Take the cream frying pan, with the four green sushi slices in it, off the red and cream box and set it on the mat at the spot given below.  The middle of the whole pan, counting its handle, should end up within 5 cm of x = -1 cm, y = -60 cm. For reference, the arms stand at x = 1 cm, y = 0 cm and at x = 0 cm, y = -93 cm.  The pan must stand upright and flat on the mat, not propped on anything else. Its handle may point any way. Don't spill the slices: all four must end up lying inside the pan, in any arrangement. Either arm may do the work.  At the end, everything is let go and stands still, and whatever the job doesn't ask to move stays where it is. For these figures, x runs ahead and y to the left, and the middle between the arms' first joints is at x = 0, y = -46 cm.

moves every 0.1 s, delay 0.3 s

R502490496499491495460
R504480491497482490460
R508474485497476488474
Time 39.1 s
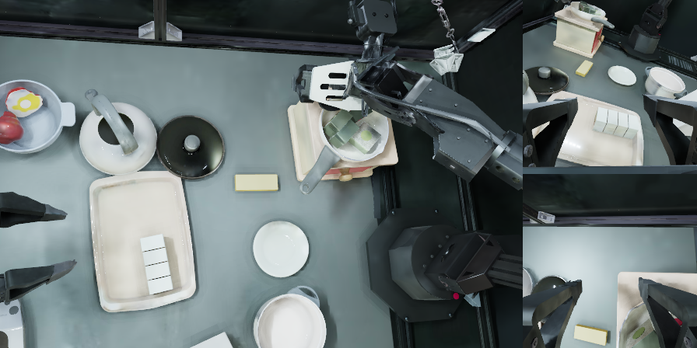C572 R555658324474584547404479483055 L472649262593530520471529591062

R511474480497474487493
R513480476497472486500
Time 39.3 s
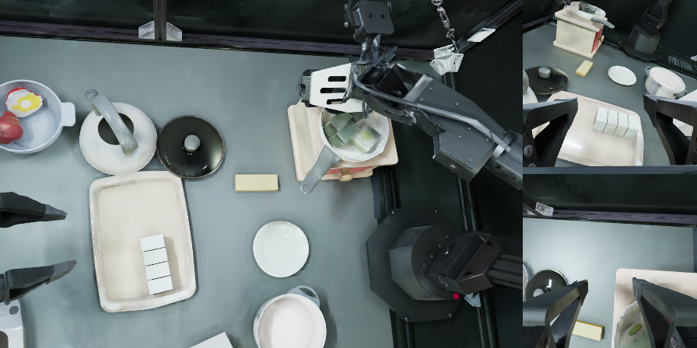C572 R555657321475587543405485474029 L472649262593530520471529591062

R513485475497472486500
R513489475497472486500
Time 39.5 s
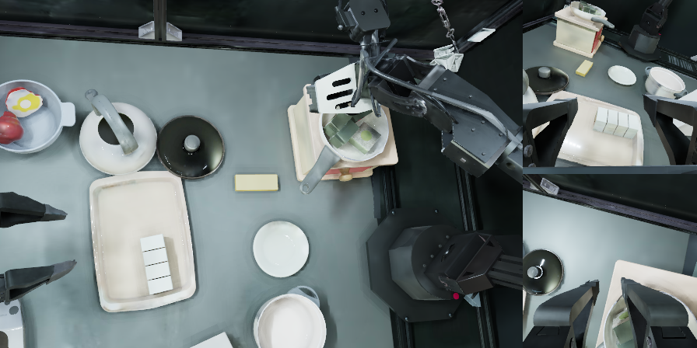C572 R559653317477591535412496453023 L472649262593530520471529591062

R512491474497471486500
R512493474497470486500
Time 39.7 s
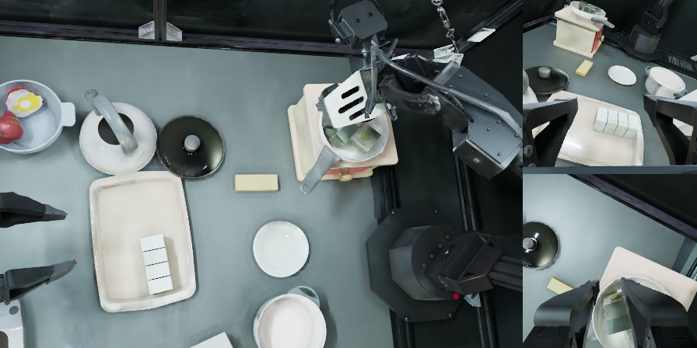C572 R563652312480594529422503437023 L472649262593530520471529591062

R512495473497470485500
R513498473497471485500
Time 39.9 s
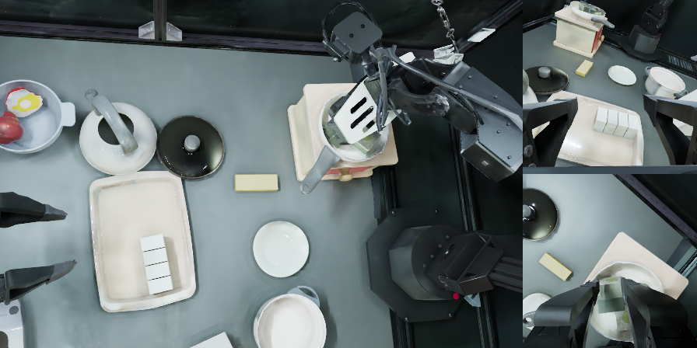C572 R566651308485596523437509423023 L472649262593530520471529591062

R514501471497470485500
R514507473497474486500
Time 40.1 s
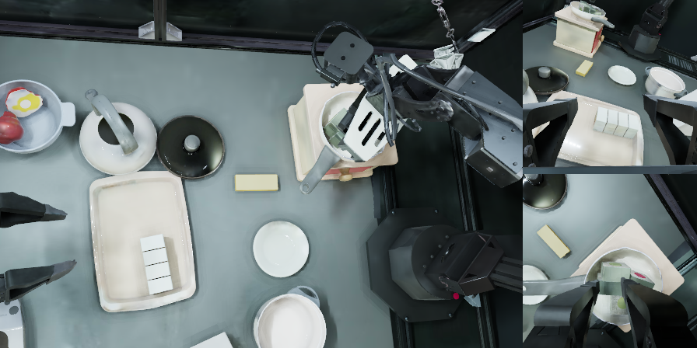C572 R568651305489597519450511414023 L472649262593530520471529591062

R513512475497478487500
R509508485498487492500
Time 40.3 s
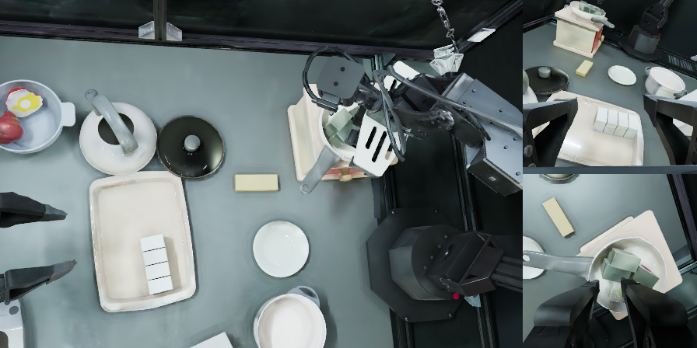C572 R572651299496599516473514405023 L472649262593530520471529591062

R505503493499495497500
R502499499
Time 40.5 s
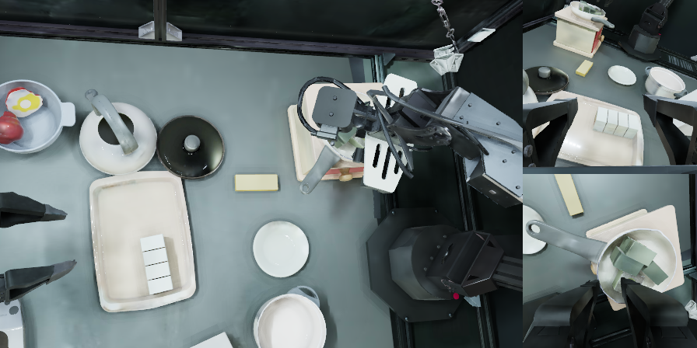C572 R574653296501599514487515402023 L472649262593530520471529591062

hold
hold
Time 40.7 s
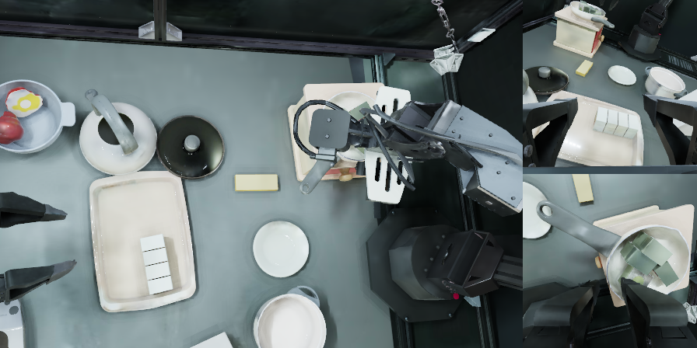C572 R574654295502599514490514402023 L472649262593530520471529591062

hold
hold
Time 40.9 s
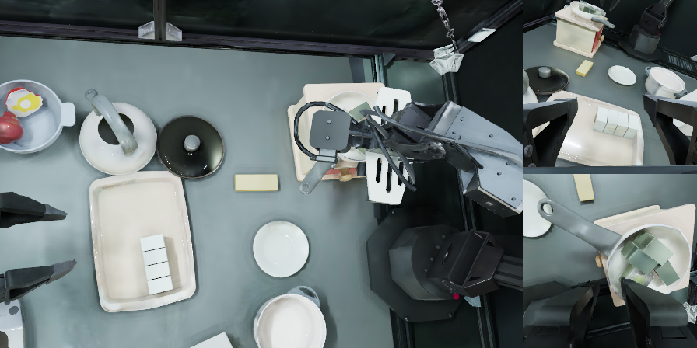C572 R575653295502599514489514402023 L472649262593530520471529591062

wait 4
R500508501
R499513501
R499516502
R499514502
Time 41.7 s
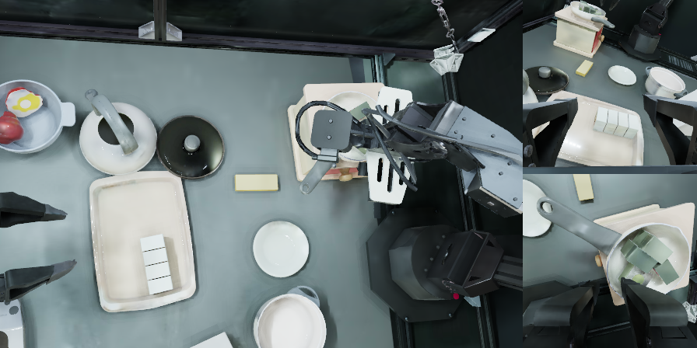C572 R575655295502599514490514402023 L472649262593530520471529591062

R500512502
R500511502
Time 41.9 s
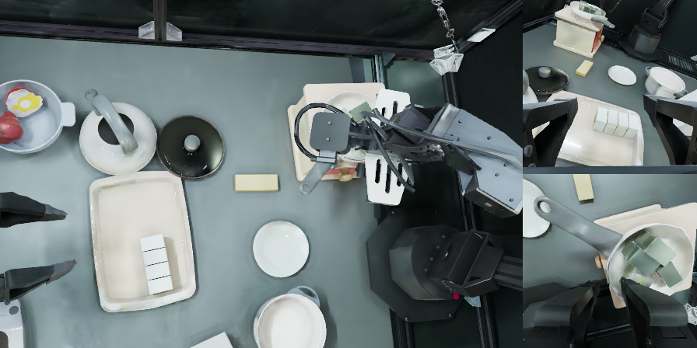C572 R575656295502599514490515402023 L472649262593530520471529591062

R500511502
R499510502
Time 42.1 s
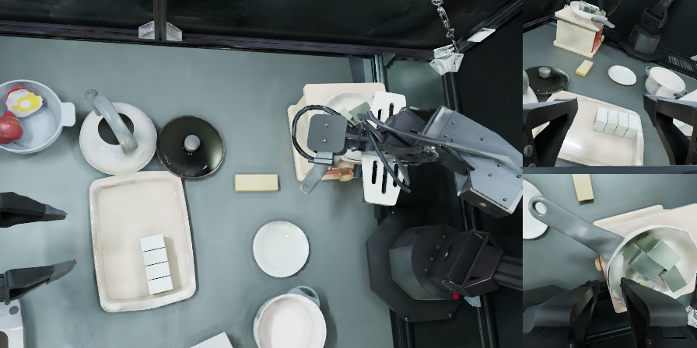C572 R575658295502599514490514402023 L472649262593530520471529591062

R499510502
R499508501
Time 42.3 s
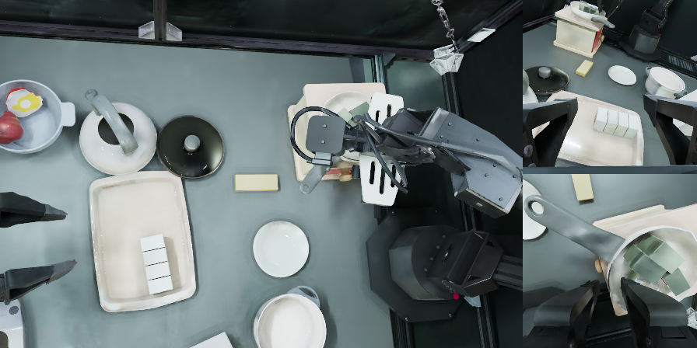C572 R575660295502599514490514402023 L472649262593530520471529591062

R500505501
R500503501
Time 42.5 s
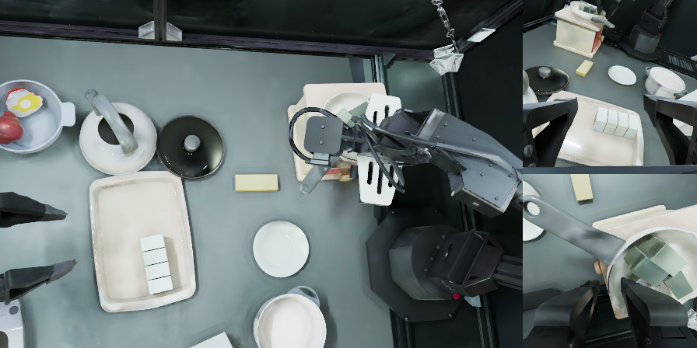C572 R575661295502599514490514402023 L472649262593530520471529591062

hold
R500502500
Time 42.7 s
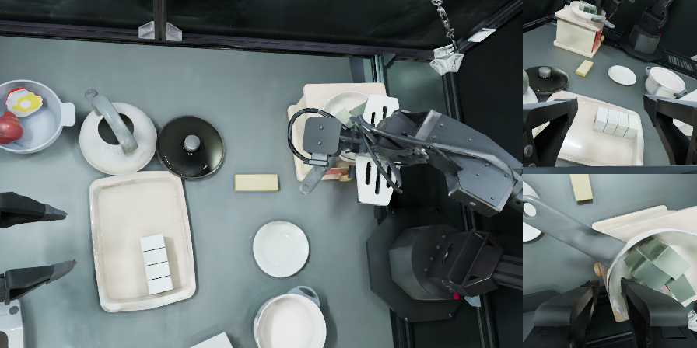C572 R575662296502599514490514402023 L472649262593530520471529591062

hold
hold
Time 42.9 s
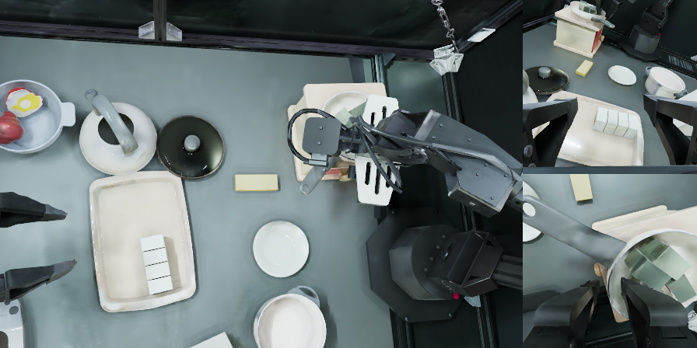C572 R574662296502599514490514402023 L472649262593530520471529591062

hold
hold
hold
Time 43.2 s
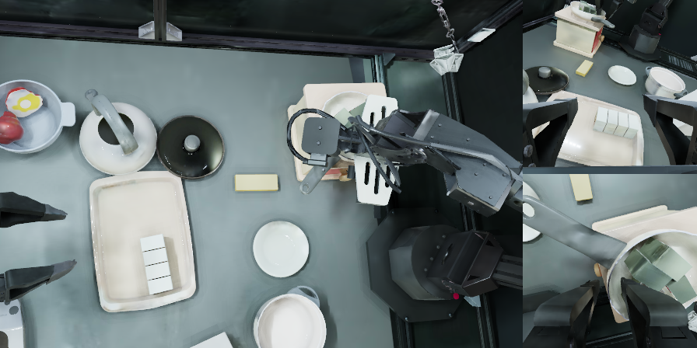C572 R574662296502599514490514402023 L472649262593530520471529591062

R500500500500500500478
R500500500500500500478
R500500500500500500490
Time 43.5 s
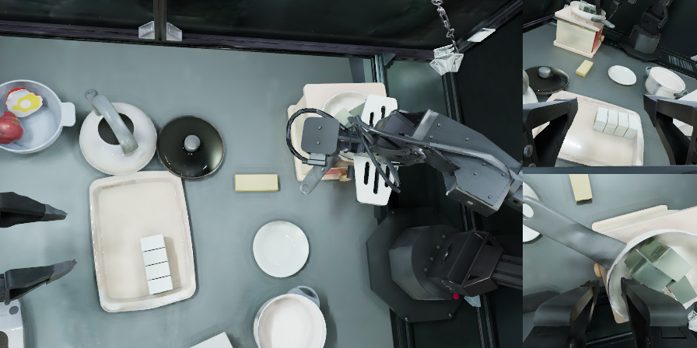C572 R574662296502599514489514402017 L472649262593530520471529591062

hold
hold
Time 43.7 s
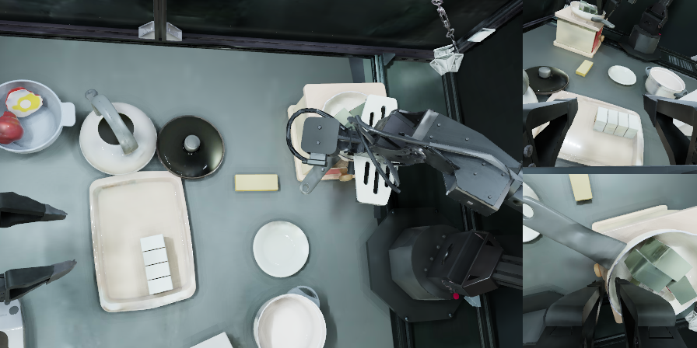C572 R574662296502599514490514402003 L472649262593530520471529591062

hold
R500493500
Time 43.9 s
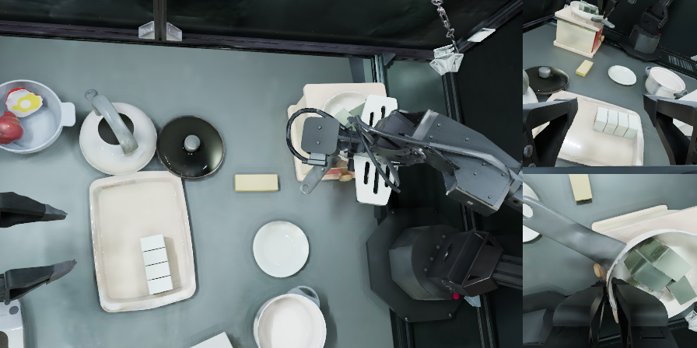C572 R575662296502599514490514402003 L472649262593530520471529591062

R500486500
R498479498
R494474497
R494480498
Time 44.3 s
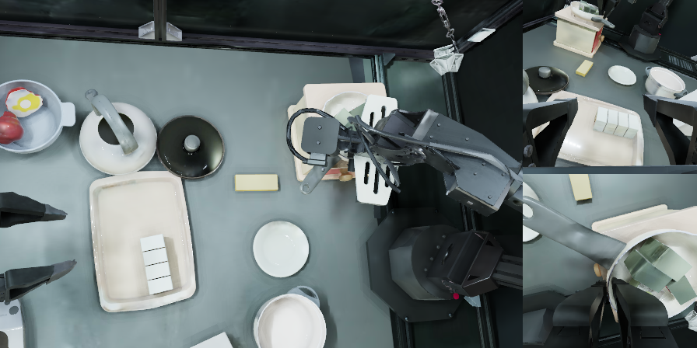C572 R575662295503599513489514402003 L472649262593530520471529591062

R494487499
R495492500
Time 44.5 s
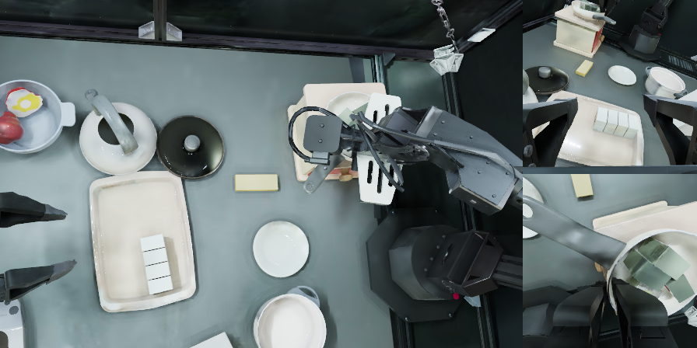C572 R575659295505599513489513402003 L472649262593530520471529591062

R495492500
R495493500
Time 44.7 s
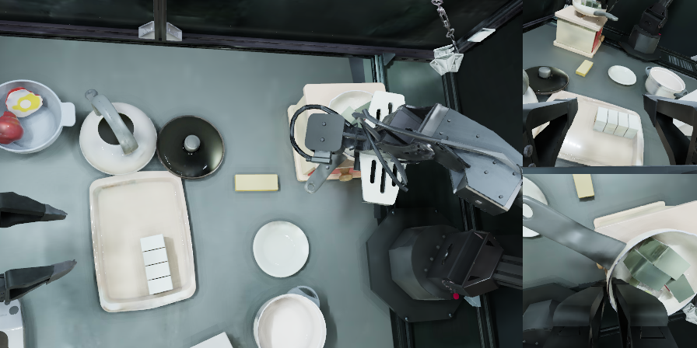C572 R575657295505599513489513402003 L472649262593530520471529591062

R496493500
R497495500
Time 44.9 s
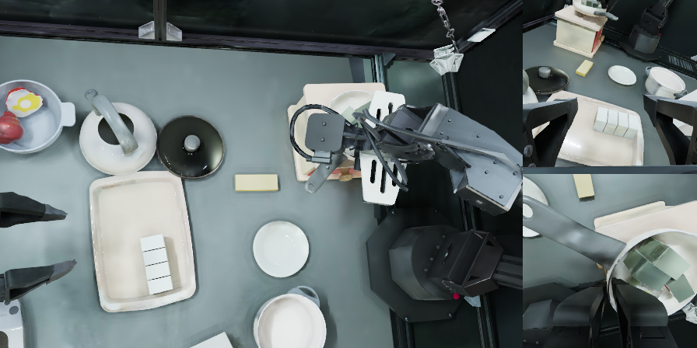C572 R575657295505599513489513402003 L472649262593530520471529591062

R498497500
R499498500
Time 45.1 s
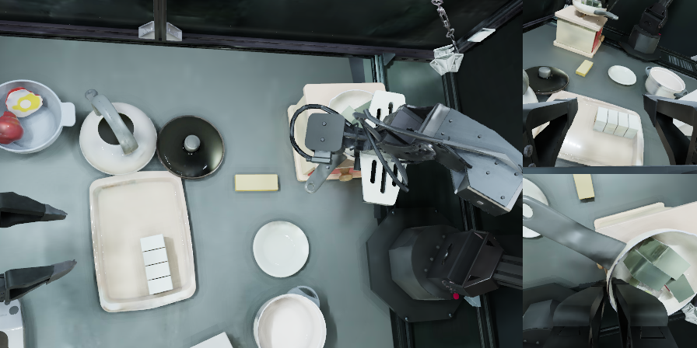C572 R574656295503599514489514402003 L472649262593530520471529591062

hold
hold
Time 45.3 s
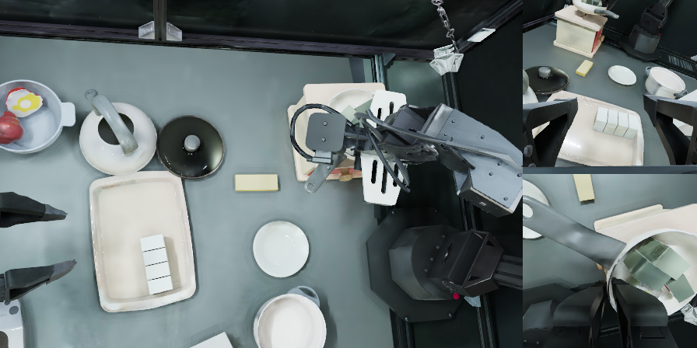C572 R574656295503599514489514402003 L472649262593530520471529591062

hold
hold
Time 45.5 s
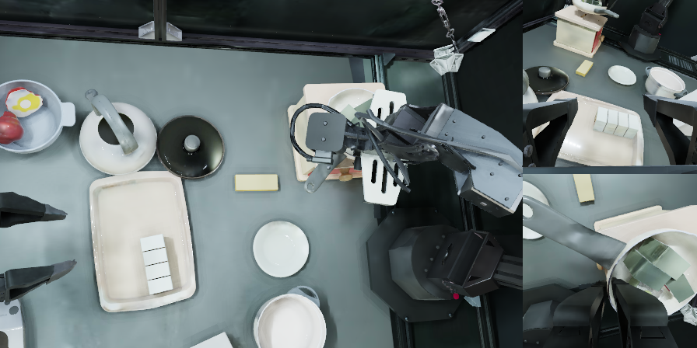C572 R574655294503599514487514402003 L472649262593530520471529591062

R491500494500507499498
R482500489500514500498
R469501482500522499498
R462502479499529499498
R459502479499533498498
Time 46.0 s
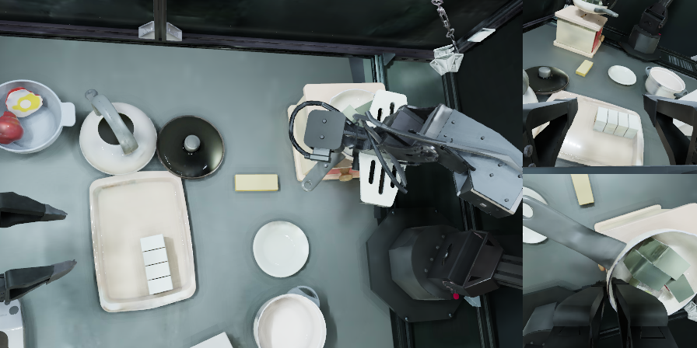C572 R570655291504599514476514404003 L472649262593530520471529591062

R459501481500534498498
R461501484500536499498
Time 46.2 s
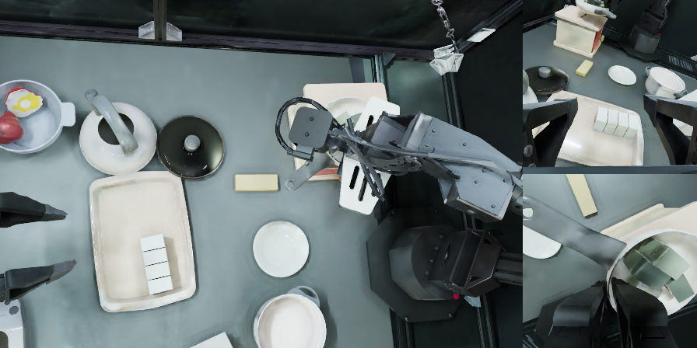C572 R565655288506599513462514409003 L472649262593530520471529591062

R463501486500536499498
R466502489499536499498
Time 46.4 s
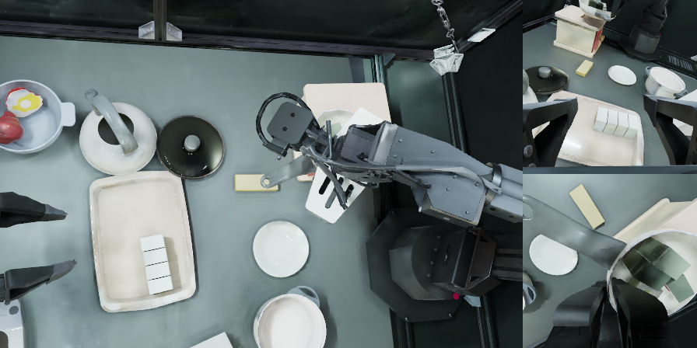C572 R557655283509599511442515420003 L472649262593530520471529591062

R468501490499536499498
R471500492500536499498
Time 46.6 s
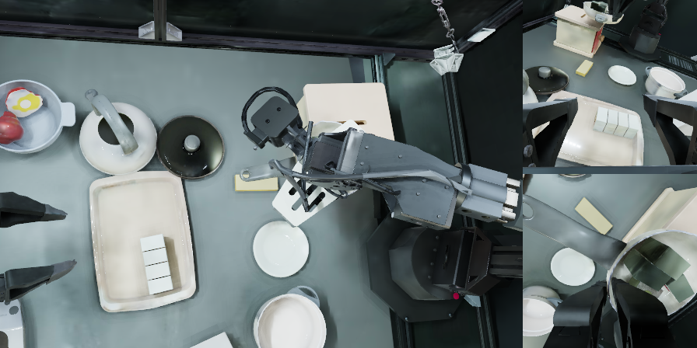C572 R550655280512599509424515436003 L472649262593530520471529591062

R473501492500536499498
R476501492499536499498
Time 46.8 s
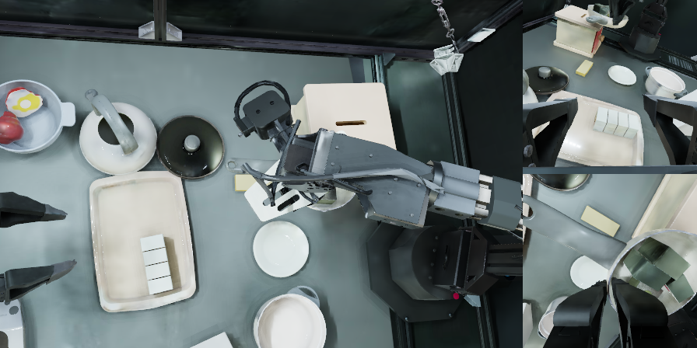C572 R544655277514599505411515456003 L472649262593530520471529591062

R478501493499536499498
R481503493499537499498
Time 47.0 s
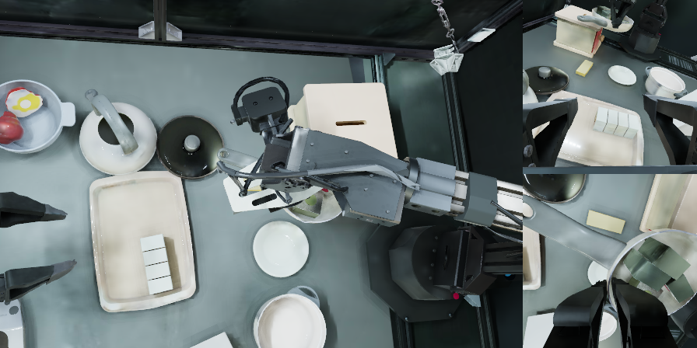C572 R537655275516599501402516484003 L472649262593530520471529591062

R483503493500537500498
R486506492500537500498
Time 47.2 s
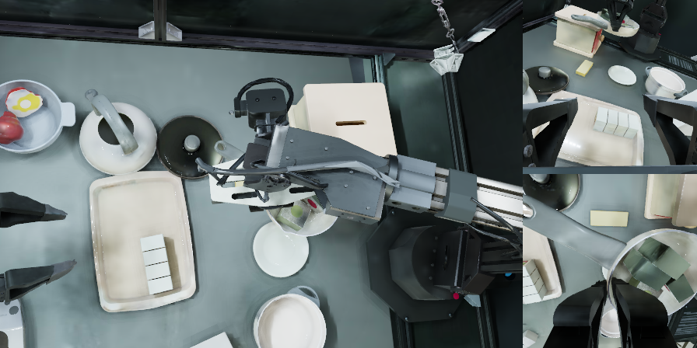C572 R532655273516599497402516508003 L472649262593530520471529591062

R487508491500536500498
R489512489500536500498
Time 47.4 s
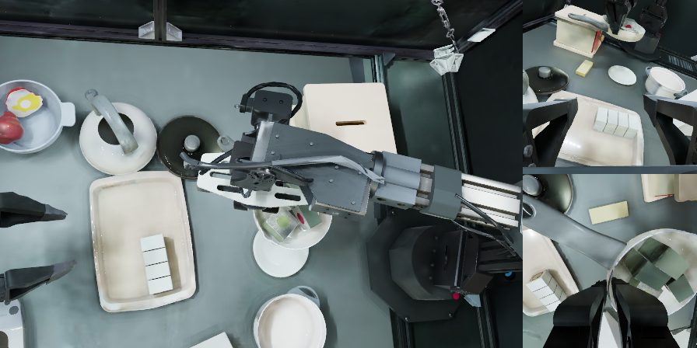C572 R529656272515599494405516526003 L472649262593530520471529591062

R491515488499536499498
R496521485499536499498
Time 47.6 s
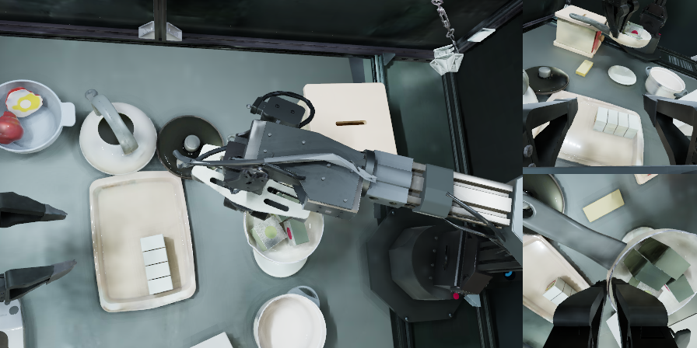C572 R527657271514599491414516549003 L472649262593530520471529591062

R501526485499537499498
R505533483499537499498
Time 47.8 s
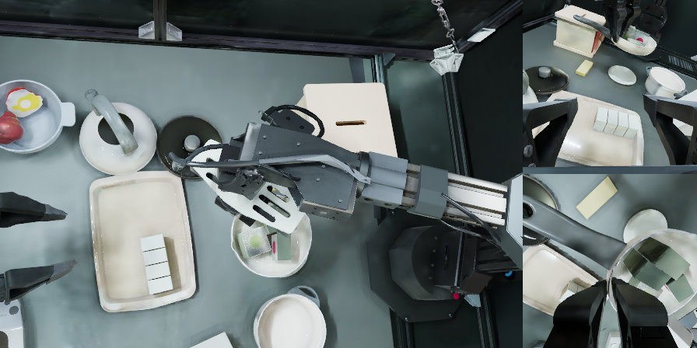C572 R523659269510599488432515572003 L472649262593530520471529591062

R507535483499537499498
R506537484499526500498
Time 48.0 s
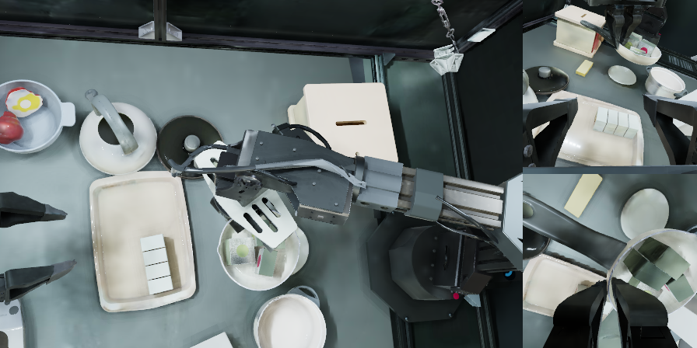C572 R522663267508599486447516583003 L472649262593530520471529591062

R504539484500516500498
R504533487500507499498
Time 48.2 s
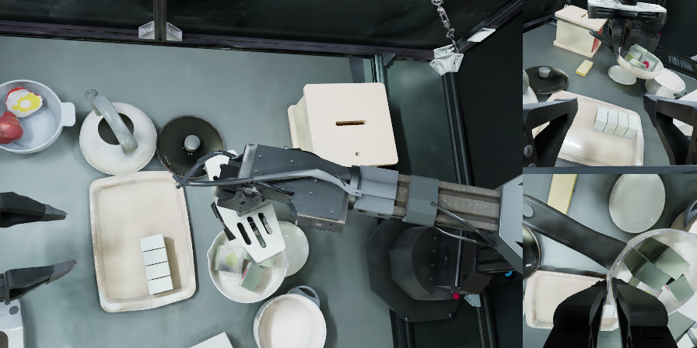C572 R522671264504599484473516595003 L472649262593530520471529591062

R505529490
R506519495
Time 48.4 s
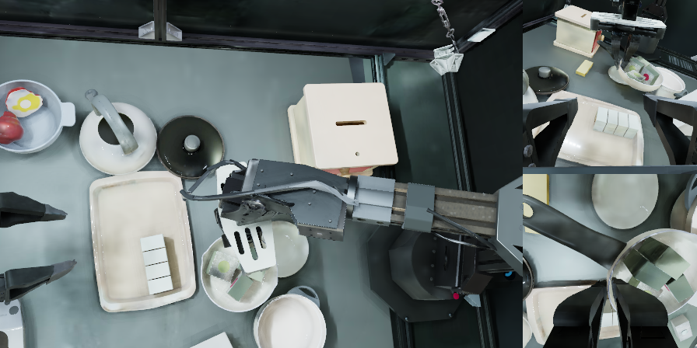C572 R522675263502599484480516597003 L472649262593530520471529591062

R507511498
R507506498
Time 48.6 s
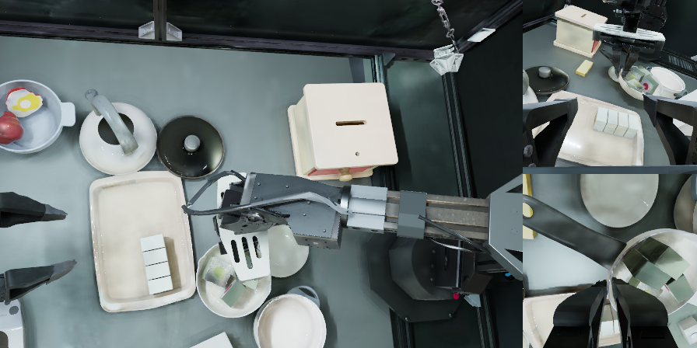C572 R521680261501599484482516597003 L472649262593530520471529591062

R507505498
R507505498
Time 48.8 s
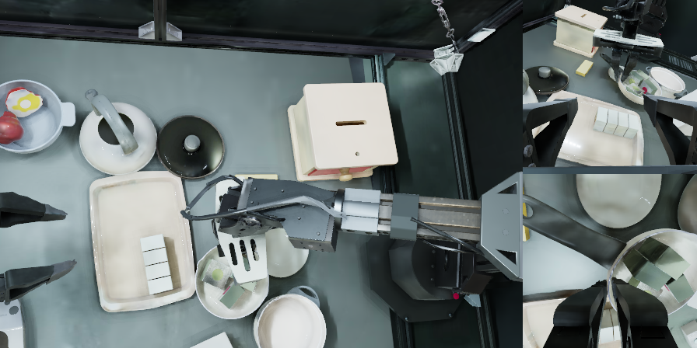C572 R521681261501599484482516597003 L472649262593530520471529591062

R507505498
R506504499
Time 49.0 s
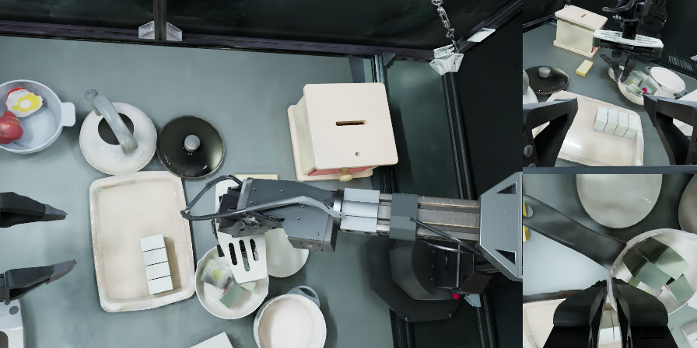C572 R521681261501599484482516597003 L472649262593530520471529591062

R503502499
R502501499
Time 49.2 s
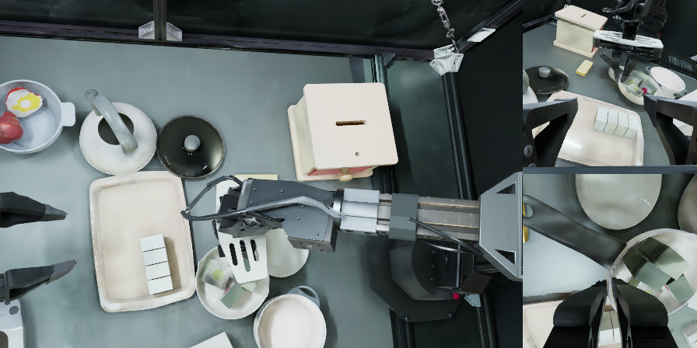C572 R522682261503599484482516597003 L472649262593530520471529591062

hold
hold
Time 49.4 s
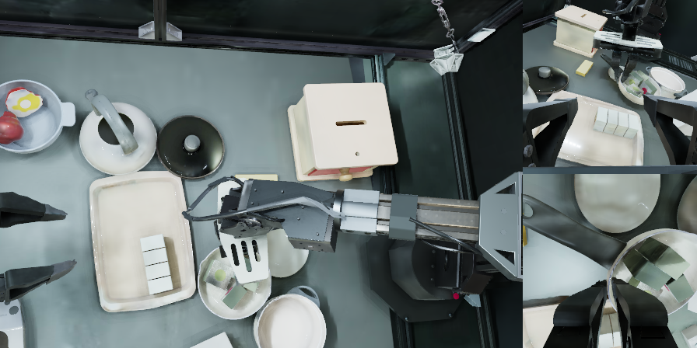C572 R523683261503599484482516597003 L472649262593530520471529591062

R500503499
R500506499
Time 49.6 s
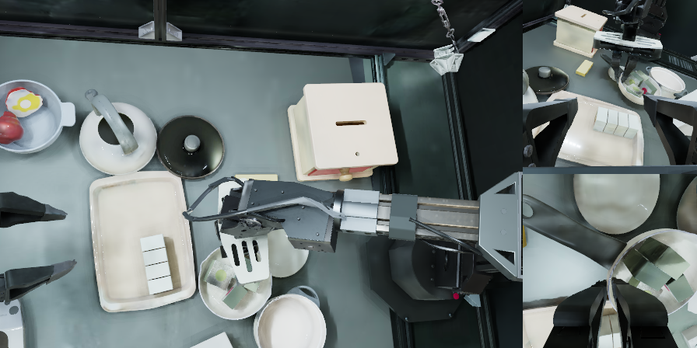C572 R523683260503599484482516597003 L472649262593530520471529591062

R500508498
R500507499
R499506499
R499507499
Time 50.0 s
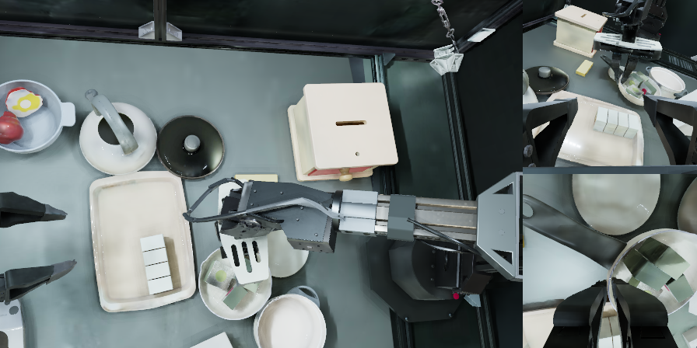C572 R523685260503599484483516597003 L472649262593530520471529591062

R499508499
R500507499
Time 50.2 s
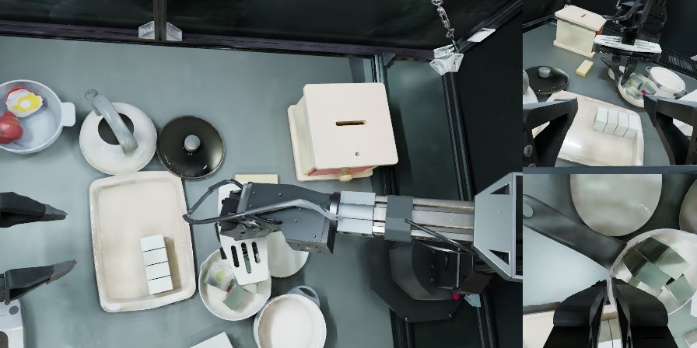C572 R523686260503599484483516597003 L472649262593530520471529591062

R500507498
R500508499
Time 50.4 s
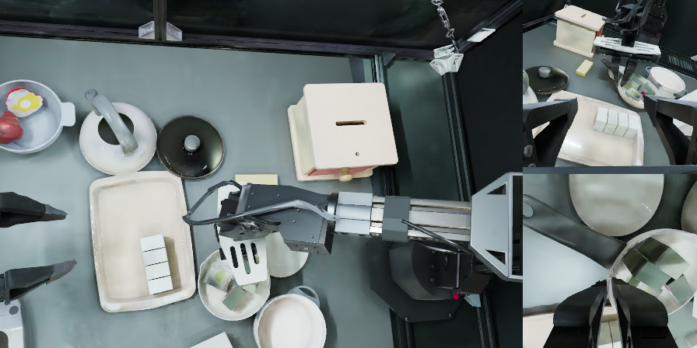C572 R523687260503599484483516597003 L472649262593530520471529591062

R499508498
R500505499
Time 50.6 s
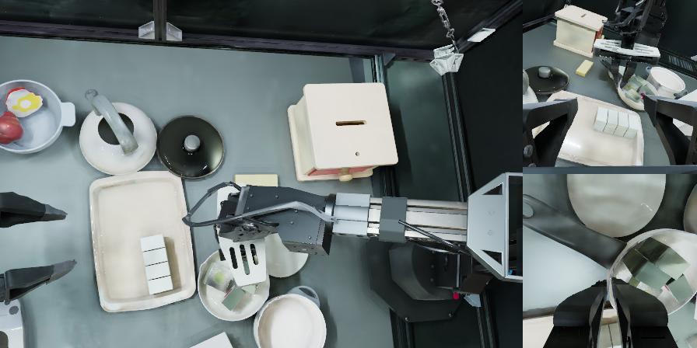C572 R523688260503599484483516597003 L472649262593530520471529591062

R499502499
hold
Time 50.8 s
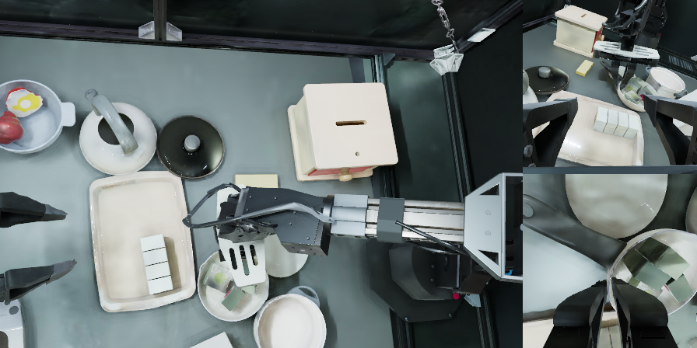C572 R523689259503599484483516597003 L472649262593530520471529591062

hold
hold
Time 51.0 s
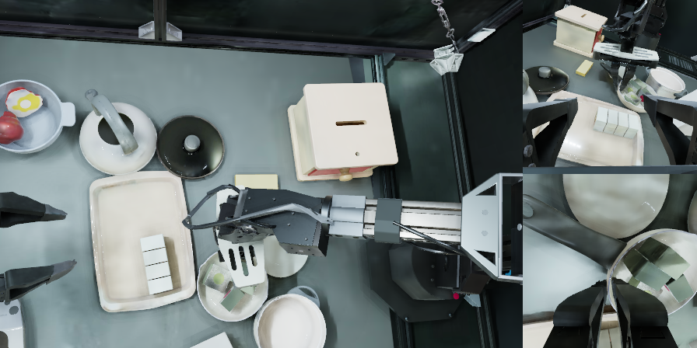C572 R523689259503599484483516597003 L472649262593530520471529591062

hold
R500501500500499500520
R500500500500499501520
R500499500500500500514
